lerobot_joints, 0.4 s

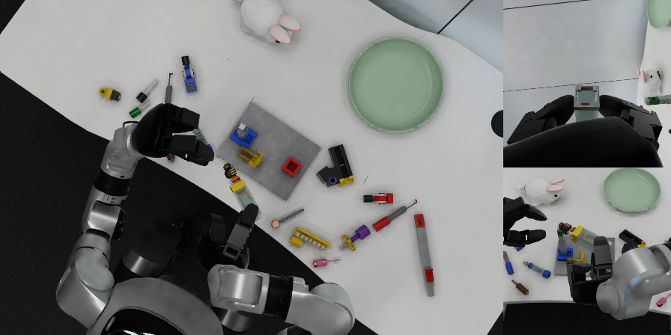R joints -105 -40 62 -35 -50 -74 39, 252 -15 281, 99 12 -1, -2 10 -100, 23, tips -10 59 134, -11 91 131, -47 33 64. L joints -24 20 13 5 8 -48 -16, 290 89 296, 18 -96 -23, 18 -20 96, 32, tips 6 61 125, 8 101 132, 44 39 55. Camera 242 -26 1392, 6 4 -100, 50 -87 0
{"right_j1.pos": -105.2, "right_j2.pos": -40.1, "right_j3.pos": 62.1, "right_j4.pos": -35.0, "right_j5.pos": -49.7, "right_j6.pos": -74.2, "right_j7.pos": 39.0, "right_grip.pos": 24, "right_thumb_x.pos": -10.0, "right_thumb_y.pos": 58.8, "right_thumb_z.pos": 133.7, "right_index_x.pos": -10.6, "right_index_y.pos": 90.8, "right_index_z.pos": 131.4, "right_middle_x.pos": -46.7, "right_middle_y.pos": 32.7, "right_middle_z.pos": 64.2, "left_j1.pos": -24.5, "left_j2.pos": 20.2, "left_j3.pos": 13.2, "left_j4.pos": 4.8, "left_j5.pos": 8.4, "left_j6.pos": -47.7, "left_j7.pos": -16.5, "left_grip.pos": 33, "left_thumb_x.pos": 6.3, "left_thumb_y.pos": 61.1, "left_thumb_z.pos": 124.9, "left_index_x.pos": 8.3, "left_index_y.pos": 100.8, "left_index_z.pos": 131.8, "left_middle_x.pos": 44.0, "left_middle_y.pos": 38.6, "left_middle_z.pos": 54.9}

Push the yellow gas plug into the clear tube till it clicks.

{"right_j1.pos": -105.2, "right_j2.pos": -40.1, "right_j3.pos": 62.1, "right_j4.pos": -35.0, "right_j5.pos": -49.7, "right_j6.pos": -74.2, "right_j7.pos": 39.0, "right_grip.pos": 0, "right_thumb_x.pos": -10.0, "right_thumb_y.pos": 59.1, "right_thumb_z.pos": 133.6, "right_index_x.pos": -10.8, "right_index_y.pos": 91.4, "right_index_z.pos": 131.5, "right_middle_x.pos": -46.7, "right_middle_y.pos": 32.7, "right_middle_z.pos": 64.2, "left_j1.pos": -22.0, "left_j2.pos": 29.5, "left_j3.pos": 12.5, "left_j4.pos": 16.9, "left_j5.pos": 17.2, "left_j6.pos": -34.1, "left_j7.pos": -22.6, "left_grip.pos": 39, "left_thumb_x.pos": 6.1, "left_thumb_y.pos": 61.8, "left_thumb_z.pos": 124.8, "left_index_x.pos": 8.1, "left_index_y.pos": 100.2, "left_index_z.pos": 131.6, "left_middle_x.pos": 44.0, "left_middle_y.pos": 38.6, "left_middle_z.pos": 54.9}
